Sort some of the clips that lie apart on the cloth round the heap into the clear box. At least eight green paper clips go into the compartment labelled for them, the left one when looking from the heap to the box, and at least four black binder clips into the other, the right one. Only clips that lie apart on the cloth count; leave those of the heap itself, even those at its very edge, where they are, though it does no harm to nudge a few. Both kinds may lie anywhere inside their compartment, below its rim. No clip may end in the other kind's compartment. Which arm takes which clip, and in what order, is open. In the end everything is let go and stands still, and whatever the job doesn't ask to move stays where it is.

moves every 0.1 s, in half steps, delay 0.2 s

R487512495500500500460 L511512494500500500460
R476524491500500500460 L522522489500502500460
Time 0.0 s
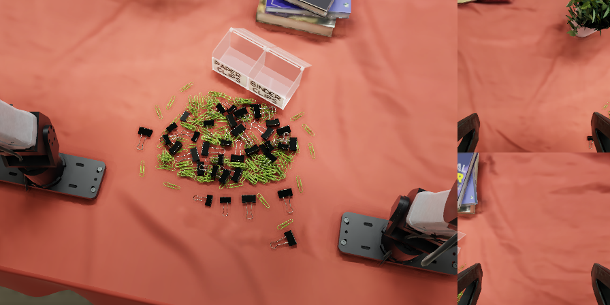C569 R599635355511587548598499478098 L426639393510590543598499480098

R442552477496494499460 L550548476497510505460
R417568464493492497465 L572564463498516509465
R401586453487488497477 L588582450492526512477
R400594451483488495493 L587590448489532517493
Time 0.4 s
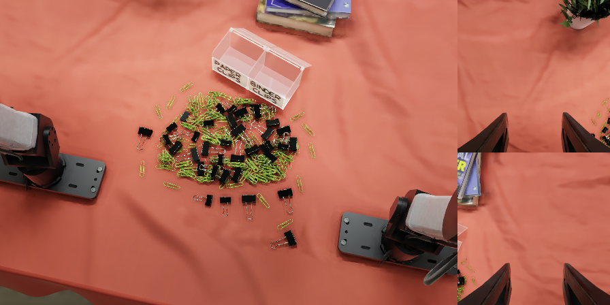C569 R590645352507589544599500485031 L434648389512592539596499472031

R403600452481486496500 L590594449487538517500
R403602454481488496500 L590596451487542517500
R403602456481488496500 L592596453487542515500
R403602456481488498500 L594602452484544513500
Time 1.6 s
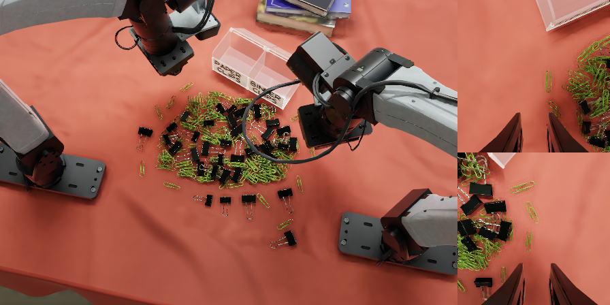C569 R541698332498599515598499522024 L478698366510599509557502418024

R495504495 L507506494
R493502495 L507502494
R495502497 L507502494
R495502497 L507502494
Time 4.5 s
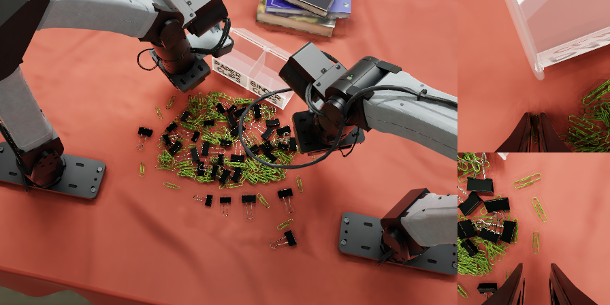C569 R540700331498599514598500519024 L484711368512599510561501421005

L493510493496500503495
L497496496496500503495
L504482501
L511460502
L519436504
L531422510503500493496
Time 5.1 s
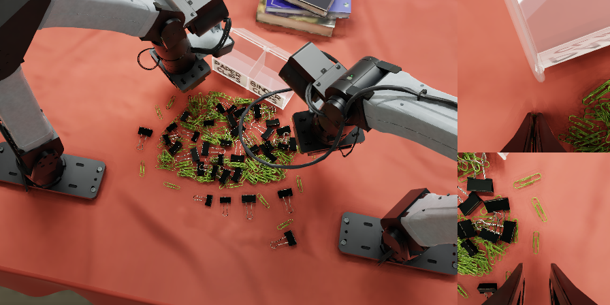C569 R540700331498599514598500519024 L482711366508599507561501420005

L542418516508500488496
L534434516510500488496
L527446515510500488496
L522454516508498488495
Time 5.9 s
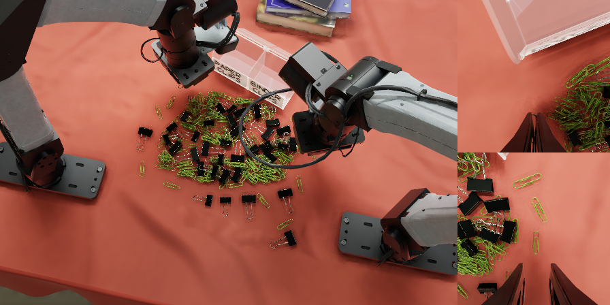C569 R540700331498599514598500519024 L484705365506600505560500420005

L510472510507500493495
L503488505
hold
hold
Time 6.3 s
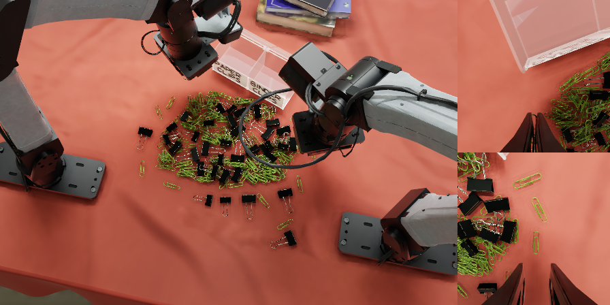C569 R540700331498599514598500519024 L487700367511599508560500420005

hold
L503486504500496500495
L507472505500494500495
L534456518500478498495
L553446528502464500495
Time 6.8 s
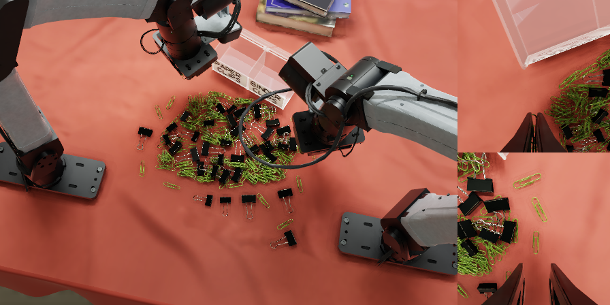C569 R540700331498599514598500519024 L487698367510599508561500421005

L580464541502452500495
L589494545501446504495
L571516537499460506495
L551524528499474506495
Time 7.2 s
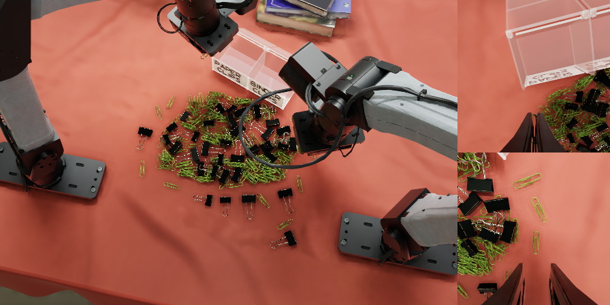C569 R540700331498599514598500519024 L499688373511599511574499433005

L524520516499486506495
L510520508499492506495
L500520502499496506495
L498522500499498506495
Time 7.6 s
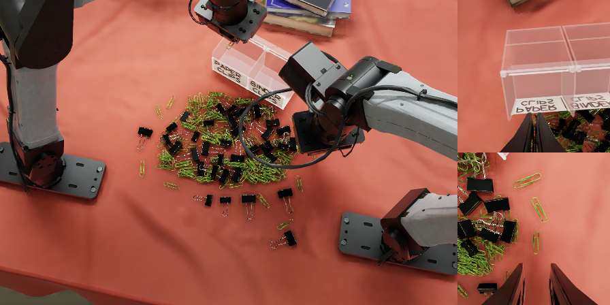C569 R540700331498599514598500519024 L506688377511599512581498442005

L498522500499498506495
L498524500499500506495
L498522500499500506495
L500514500
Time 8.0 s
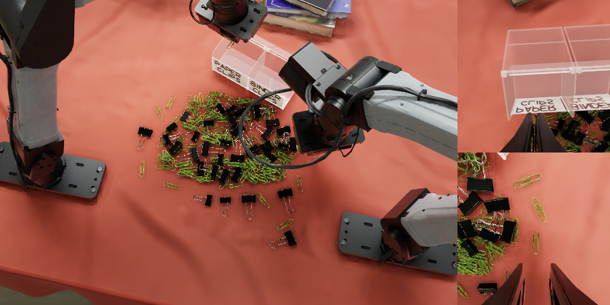C569 R540700331498599514598500519024 L505689377509599512582499442005

L500508500
hold
hold
hold
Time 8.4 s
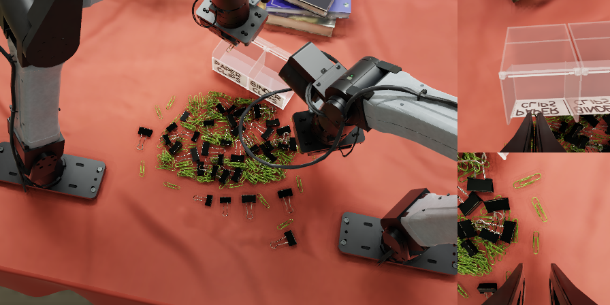C569 R540700331498599514598500519024 L505691377507599512582501442005

L500518500
L500536500
L495560497
L488578492497500507495
R500510502 L486576491495500507495
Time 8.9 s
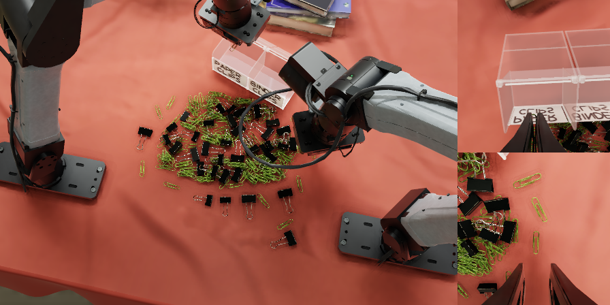C569 R540700331498599514598500519024 L507694378510599513582500442005

R500518502 L486566491495500505495
R503540504500502498500 L488540492
R503554504500504498500 L489522494
R506552501 L491512496
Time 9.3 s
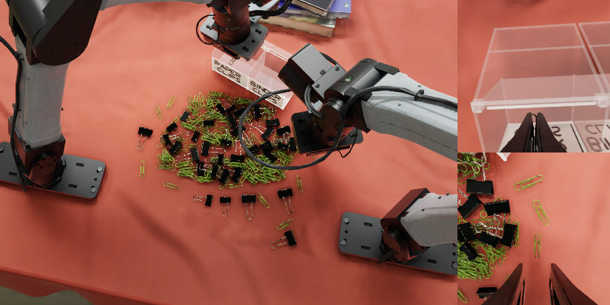C569 R539704332496599515598501519024 L506704377508599512582501442005

R507542496 L493510495
R506528499 L491510496498500502514
R504524499 L491508496498500502508
R504514501 L498488498498500502505
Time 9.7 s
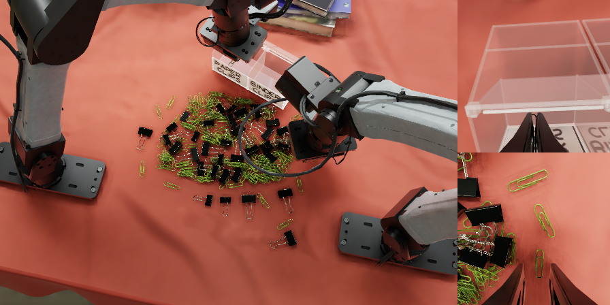C569 R539711332497599514598500519024 L506704377508599512582501442012

R504508501 L505466503
R504510501500504498495 L507428505
R504510501500504498495 L514394507
R506510499498504498493 L491402477502494491510
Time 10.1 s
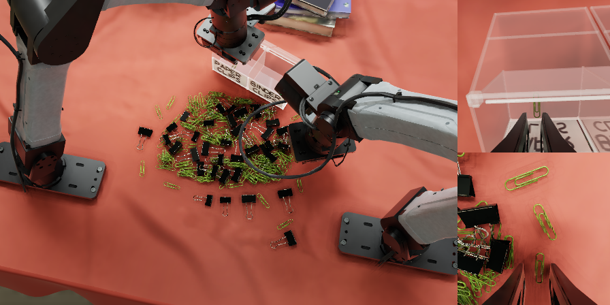C569 R539711332497599515598500519022 L504702376504599510582503442014

R505510497498502498495 L465420448502488489510
R505510497498502498492 L430448406496476493506
R507510496497502496494 L408474380493466495500
R509510496497502496487 L398496370489456498500
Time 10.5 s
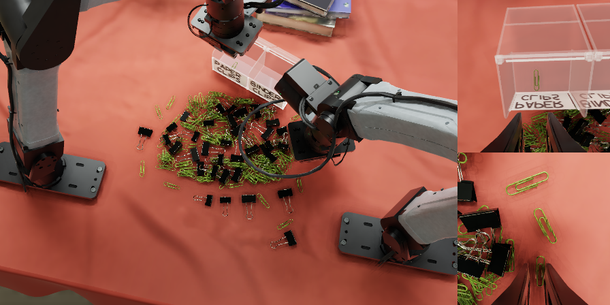C569 R538711333497599516598500518012 L497692366504599510585502447023

R509510494495502497490 L396504370487450498500
R509510494495502497495 L401508373487446498500
R509510494495502497495 L401512373487444498500
R506496499495502497495 L404524377489448498500
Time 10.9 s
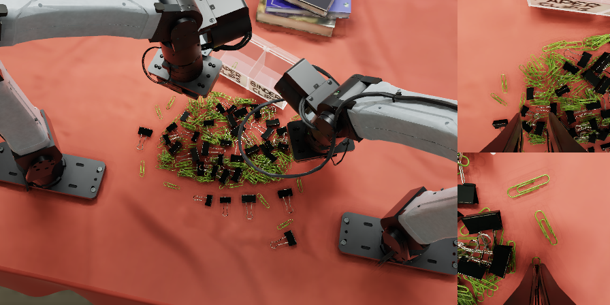C569 R538711333496599516598501518006 L481694347500600506592502462023

R501480504 L407536384490450500500
R494458511 L432540418492460500500
R484434522 L459538449494470499500
R476428531507502505495 L485520477495480497500
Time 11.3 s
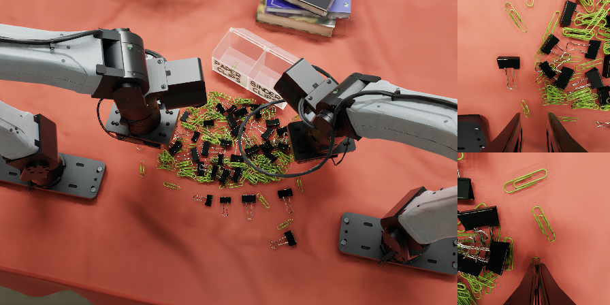C569 R539709331500599511598498518006 L465701327497600501598503481023

R478432531509502506495 L493506487497488496500
R486452521507502507495 L500496492497492495500
R489464518507502507495 L503494493497496495500
R491470516507502507495 L501496494
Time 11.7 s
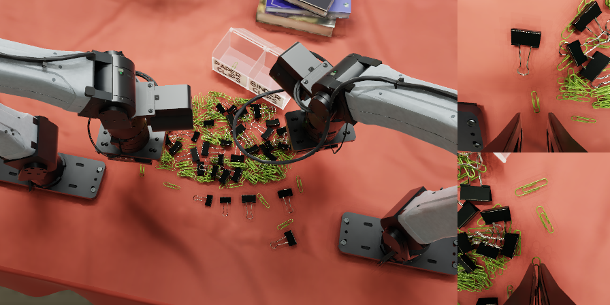C569 R537703333500599511598498518006 L463703326497600501599503488023

R489472517507502507495 L501496494
R489472517509502506495 L501496496
R491472516507502507495
R493476514507502505495
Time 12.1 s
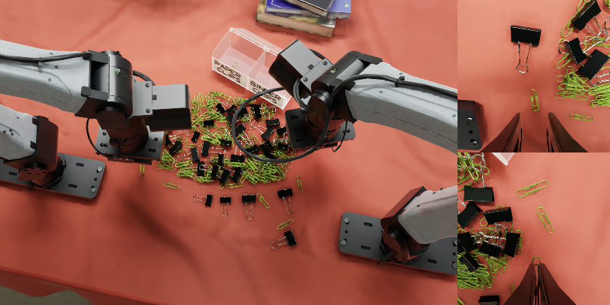C569 R537702334499599512598499518006 L463703325499600500599501489023

R496486509
R501494504
hold
hold
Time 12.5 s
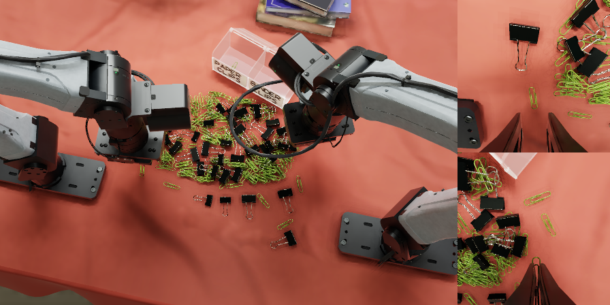C569 R536700335497599514598500518006 L463703325499600499599501489023

hold
R492486500502498500496
R481472498
R447450511501482496496
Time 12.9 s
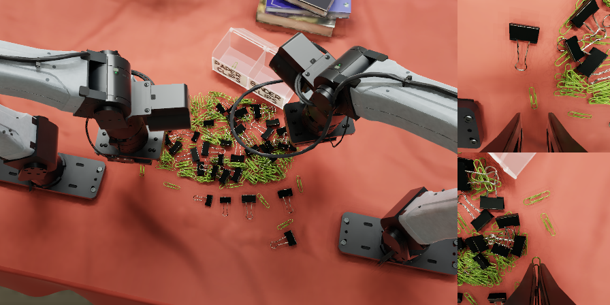C569 R536698335498599513598500517006 L463703325499600499599501489023

R419436523502466489496
R398454560501450484496
R393480587500436478495
R402504612497426474495
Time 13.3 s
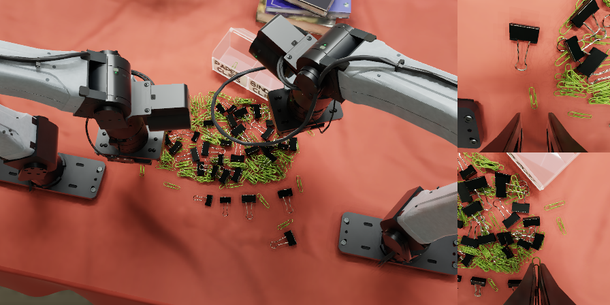C569 R525688339498599514596498528006 L463703325499600499599501489023

R410512620494418473496
R442520628495424476496
R472528634496434478496
R501530606496454482496
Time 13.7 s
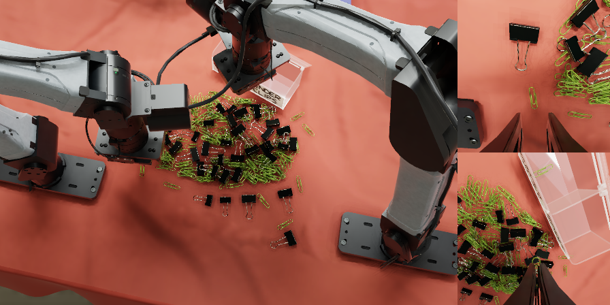C569 R508686359503599513580490558006 L463703325499600499599501489023

R509532576498468488495
R509528535496478491496
R503524514494484493495
R500526502494488493496
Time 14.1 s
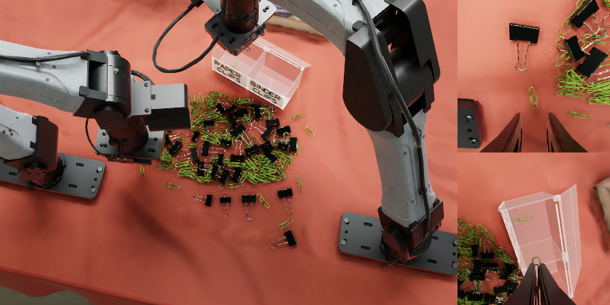C569 R508687374505599514570486570006 L463703325499600499599501489023

R500528500494490493496
R500528498494492493496
R500528498494494493496
R502524498494496493496
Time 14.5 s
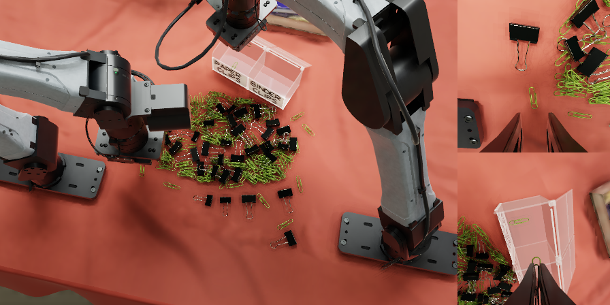C569 R508688375506599514567486572006 L463703325499600499599501489023

R500514498
R498504500
hold
hold
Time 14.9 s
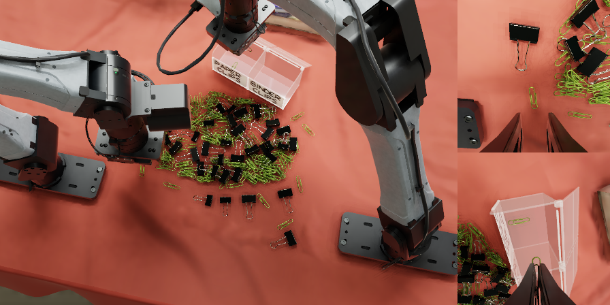C569 R509690375508599512566486574006 L463703325499600499599501489023

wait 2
R500518498
R498536498
R501560496
R504578491
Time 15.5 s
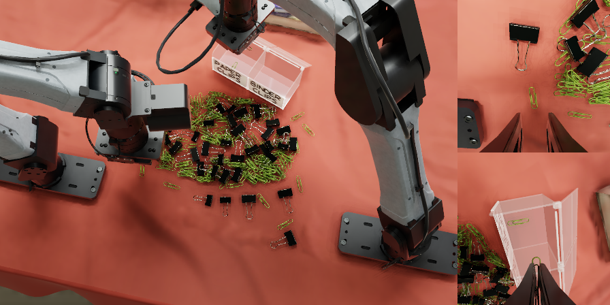C569 R508691375508599513566485573006 L463703325499600499599501489023

R508578488 L498508498500496500500
R508570488 L497514496500492502500
R508546488 L494530493500482500500
R508526490 L496540493502472500500
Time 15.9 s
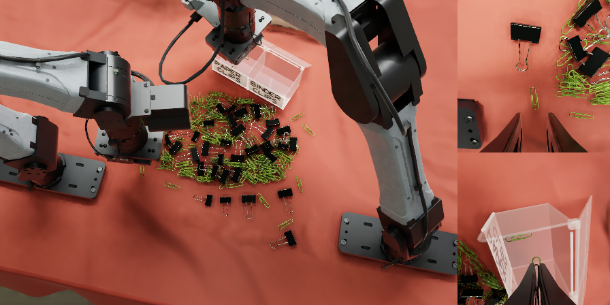C569 R508701376508599513566485574006 L463704325499600499599501489023

R506514491 L493540493500476502500
R505512493 L493534497501482504500
R505512493500500500514 L496528501501490504500
R505512493500500500509 L498524500501494504500
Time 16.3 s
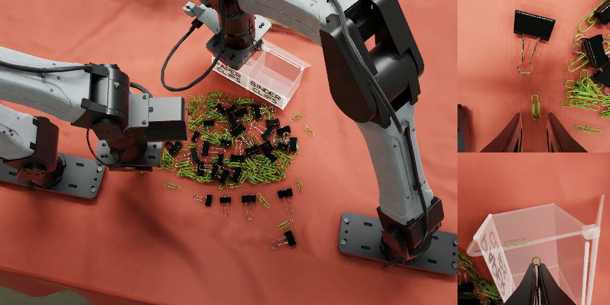C569 R508703375508599512566485574005 L462709323500600499600500498023

R501488496498500498505 L498516502
R495462505 L498510502
R490424510 L498506502500498502495
R486398511505500505500 L498508502500498502495
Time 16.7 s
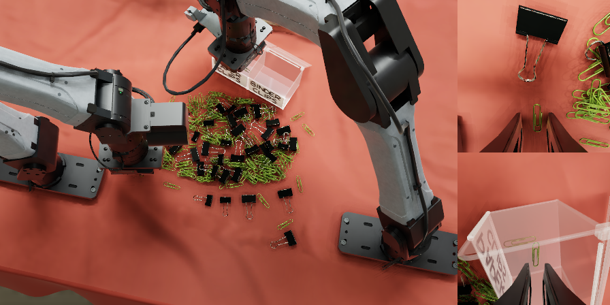C569 R509702374510599510566486574014 L462712323500600499600500500023

R499412474506508507527 L500508502500498502493
R510434437506514509527 L500508502500498502495
R526458385502530512513 L498508502500498502492
R530472357501544516500 L498508502500498502493
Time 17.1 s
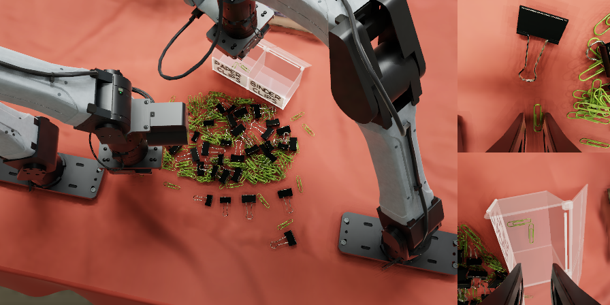C569 R511694370512599508567486573040 L462712323500600499600500500016

R532486347500554520500 L498508502500498502487
R533498342496562521500 L500508502500498502490
R533506340494566522500 L498510500500498502495
R531510341494568520500 L498510500500498502495
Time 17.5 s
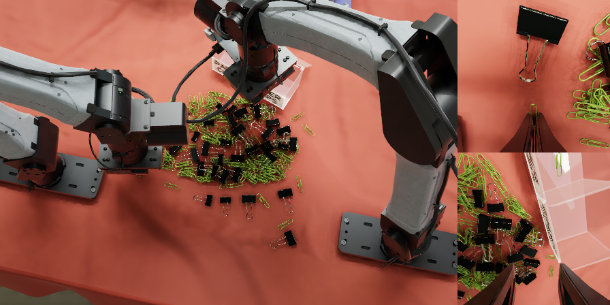C569 R519693346510599506580488559040 L462712323500600499600500500005

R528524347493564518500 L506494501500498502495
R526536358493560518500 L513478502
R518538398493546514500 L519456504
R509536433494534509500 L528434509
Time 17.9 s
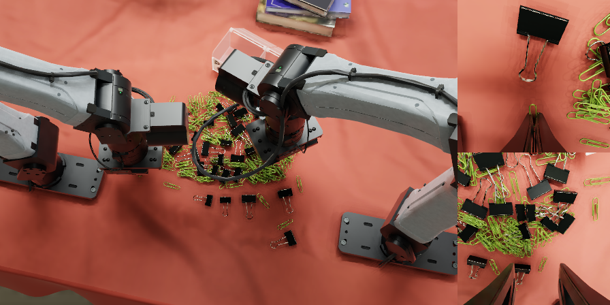C569 R526700318505600502594495534040 L462711323498600499600502500005

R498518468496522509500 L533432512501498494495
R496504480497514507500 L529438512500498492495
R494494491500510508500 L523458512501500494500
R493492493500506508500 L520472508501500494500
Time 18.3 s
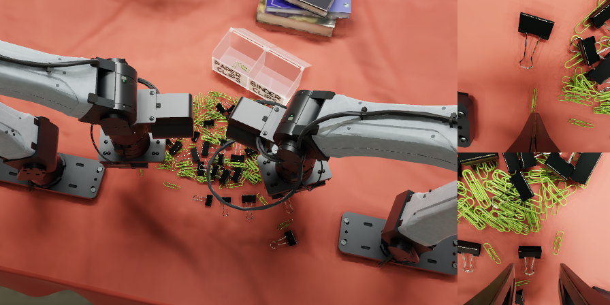C569 R527704313504600500597496524040 L464703324497600499600503501000

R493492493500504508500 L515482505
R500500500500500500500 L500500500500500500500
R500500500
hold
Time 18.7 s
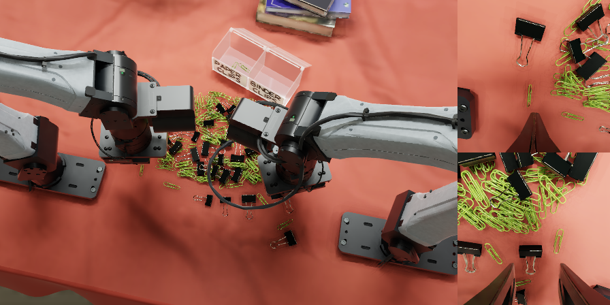C569 R527704313503600500597497523040 L464702324497600499600503501000

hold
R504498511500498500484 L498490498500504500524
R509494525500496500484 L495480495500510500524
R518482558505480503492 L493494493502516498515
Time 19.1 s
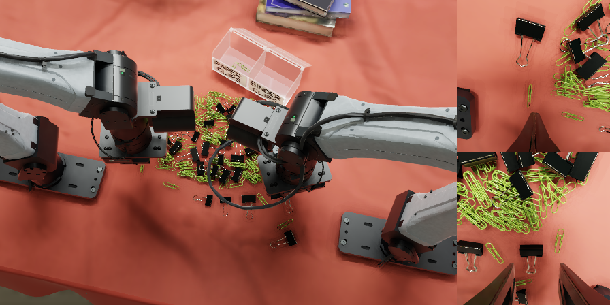C569 R527704313503600500597497523033 L464702324497600499600503501008

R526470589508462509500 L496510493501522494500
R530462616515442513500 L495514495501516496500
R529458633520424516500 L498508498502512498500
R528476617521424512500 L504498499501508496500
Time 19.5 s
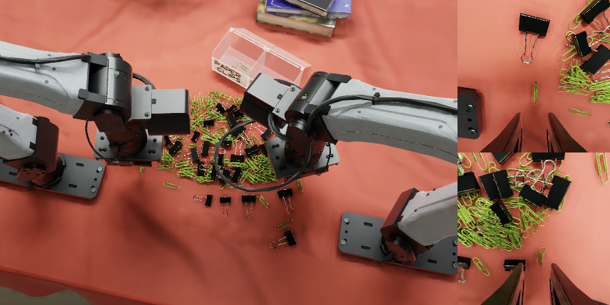C569 R533701326500600502594500533025 L462703323497600499600503494023

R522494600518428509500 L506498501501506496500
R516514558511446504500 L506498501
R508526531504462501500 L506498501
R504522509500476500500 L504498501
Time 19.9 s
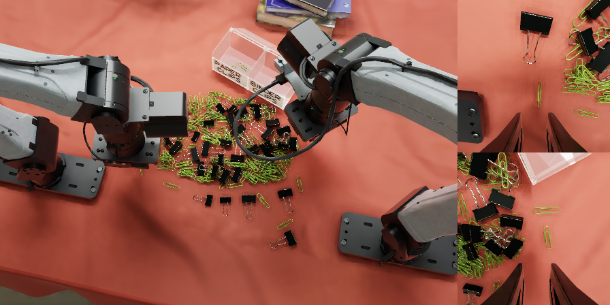C569 R537701342493599512582499557025 L462703323497600499600503492023

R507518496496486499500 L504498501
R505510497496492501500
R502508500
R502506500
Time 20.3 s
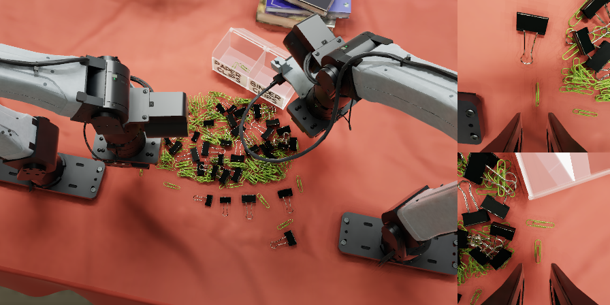C569 R538702342492599512578498563025 L462703323498600500600502491023

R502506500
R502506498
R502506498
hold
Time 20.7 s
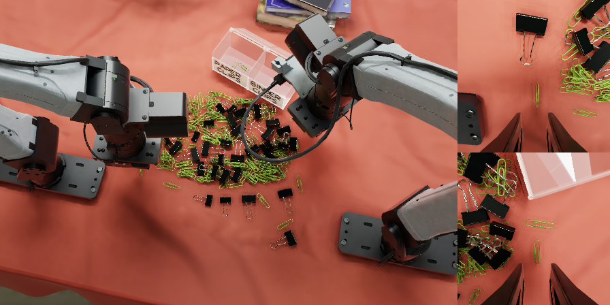C569 R538703342492599511577499564025 L462703323498600500600502491023

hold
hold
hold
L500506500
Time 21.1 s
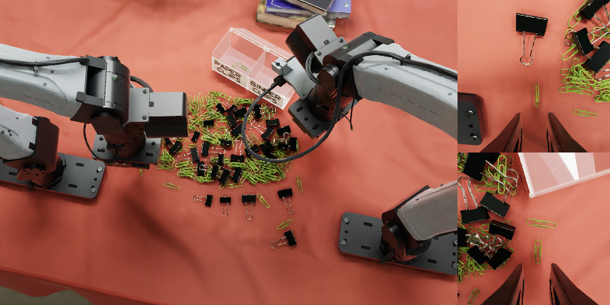C569 R538703342491599511577500564025 L462703323498600500600502491023

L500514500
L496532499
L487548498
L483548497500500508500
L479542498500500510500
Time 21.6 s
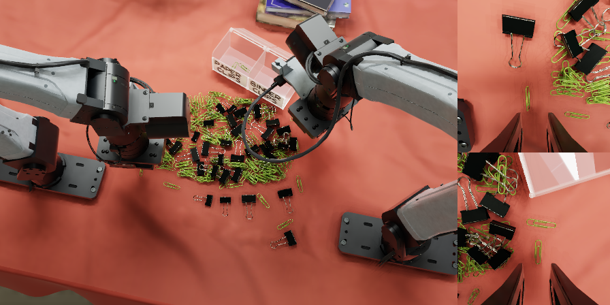C569 R538703342491599511577500564025 L465706323503600500600497490023

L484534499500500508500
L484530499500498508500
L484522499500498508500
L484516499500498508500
